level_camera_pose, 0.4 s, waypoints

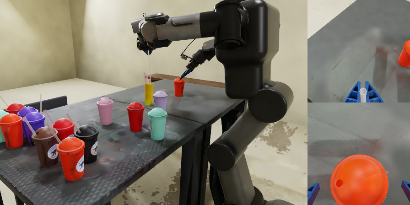R 212 310 1621, -65 75 13, 19 0 98, 100. L -31 127 1423, 6 58 82, 100 -7 -2, 5. Camera 459, 0 30 95, 100 -1 0
R553577655435575513519500598100 L492532606506558582600493498005

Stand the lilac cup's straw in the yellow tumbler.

R551583656435575513519500598101 L492549606506558581600493498000
